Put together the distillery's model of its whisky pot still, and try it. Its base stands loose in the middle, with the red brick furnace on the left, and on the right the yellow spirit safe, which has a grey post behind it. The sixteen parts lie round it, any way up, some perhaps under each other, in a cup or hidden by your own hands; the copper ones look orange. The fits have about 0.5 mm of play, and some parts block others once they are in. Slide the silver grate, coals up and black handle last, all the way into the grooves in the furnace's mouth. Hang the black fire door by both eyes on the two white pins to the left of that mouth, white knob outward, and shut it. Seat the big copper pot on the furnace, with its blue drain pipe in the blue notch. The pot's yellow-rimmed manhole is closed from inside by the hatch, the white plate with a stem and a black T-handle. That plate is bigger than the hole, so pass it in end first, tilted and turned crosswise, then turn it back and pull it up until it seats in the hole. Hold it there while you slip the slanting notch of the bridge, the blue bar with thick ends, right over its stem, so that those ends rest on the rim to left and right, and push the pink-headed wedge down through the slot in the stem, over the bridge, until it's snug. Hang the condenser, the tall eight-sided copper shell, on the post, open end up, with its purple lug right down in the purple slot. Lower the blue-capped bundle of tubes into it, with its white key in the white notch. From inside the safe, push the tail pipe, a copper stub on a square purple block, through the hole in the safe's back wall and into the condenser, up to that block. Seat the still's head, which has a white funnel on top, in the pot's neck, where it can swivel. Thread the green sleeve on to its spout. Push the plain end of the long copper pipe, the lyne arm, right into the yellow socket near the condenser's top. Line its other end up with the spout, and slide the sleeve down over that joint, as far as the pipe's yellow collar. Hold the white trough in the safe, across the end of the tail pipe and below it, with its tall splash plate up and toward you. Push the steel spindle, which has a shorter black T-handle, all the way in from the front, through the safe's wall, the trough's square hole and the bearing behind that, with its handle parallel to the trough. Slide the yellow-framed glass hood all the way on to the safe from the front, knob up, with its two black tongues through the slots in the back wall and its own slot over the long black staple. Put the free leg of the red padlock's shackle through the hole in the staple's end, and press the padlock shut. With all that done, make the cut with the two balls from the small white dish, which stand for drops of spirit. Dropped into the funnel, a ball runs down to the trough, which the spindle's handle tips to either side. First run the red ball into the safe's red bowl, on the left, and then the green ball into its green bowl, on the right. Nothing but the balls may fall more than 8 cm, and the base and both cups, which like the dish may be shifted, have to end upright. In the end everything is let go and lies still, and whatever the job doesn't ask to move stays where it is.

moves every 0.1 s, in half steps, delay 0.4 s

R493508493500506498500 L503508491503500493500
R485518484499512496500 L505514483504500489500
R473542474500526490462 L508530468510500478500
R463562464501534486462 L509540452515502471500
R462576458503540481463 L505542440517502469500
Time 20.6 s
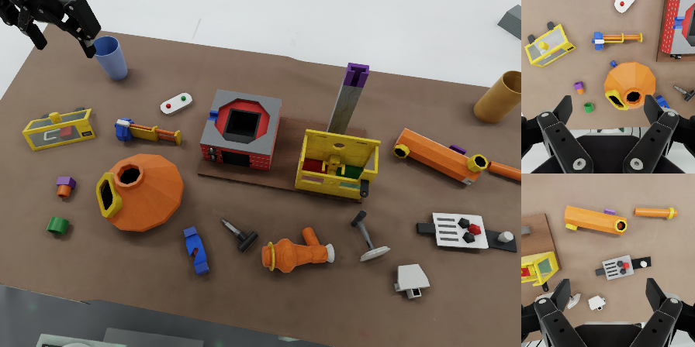C563 R615605336505600506594498465087e597559216 L419610362498600495598500479088e398560249

R465582452504540479478 L502542433517502469500
R475570454505534481493 L499532439516502475500
R480570455507534481500 L501526449513502479500
R482572457508536478500 L503522459511502482500
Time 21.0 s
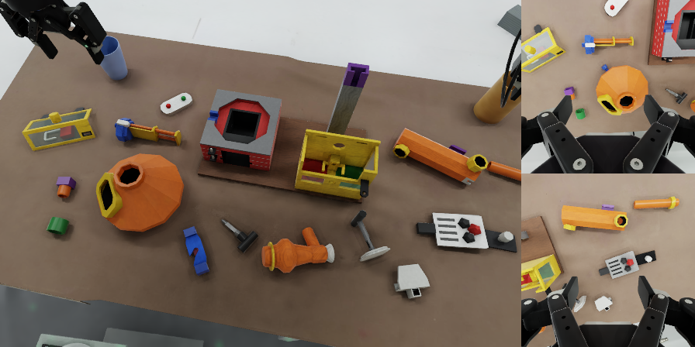C563 R611611335507600504589495454064e596559215 L422615361508600498597492479088e398560245

R485566462509534480500 L504516469512500486500
R481570463509534480500 L502510477508500488500
R481572463510534478500 L501502482507500493500
R484564466511532480500 L499496486507502495500
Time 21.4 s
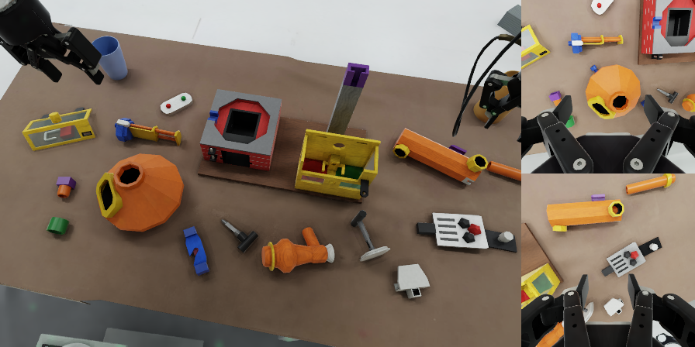C563 R605623331515599501578489438050e594558211 L422620354520598502596481478088e395559233

R481568465511532480500 L500494490507502495500
R481570465513534479500 L500492490505502495500
R484562468513530479500 L500492490505502495500
R482566469514530479500 L500494490
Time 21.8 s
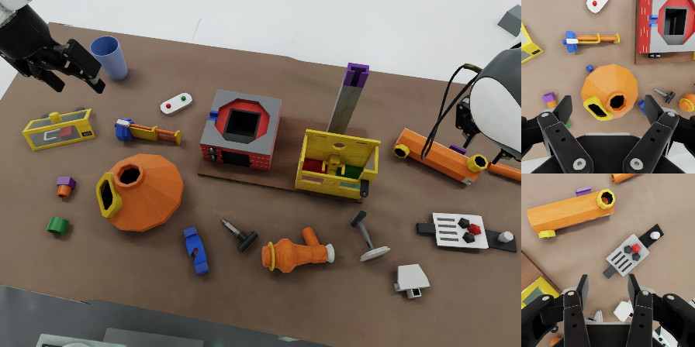C563 R601635328524597499564484425050e593558209 L422623352523597504595479478088e395559230

R480570471514532479500 L501496492
R483564475515530481500 L503498493
R480568477514530479500 L504500497
R478574480514532479500 L504500501
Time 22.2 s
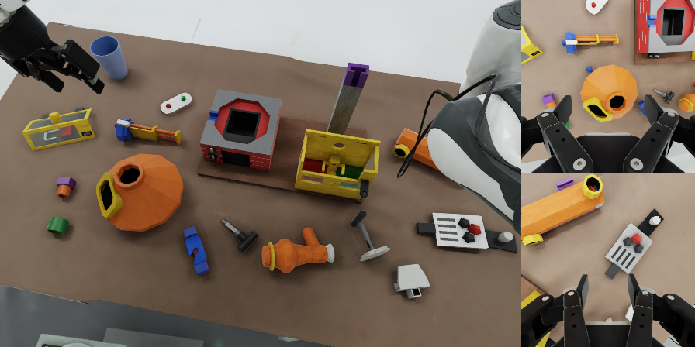C563 R597646324531595497549482415050e591558209 L422622352524597505595478477088e394559228

R479570484515528481500 L503502504
R478576482517530481500 L501502504
R478580480518532478500 L501502504
R485566482515526483500 L499500504
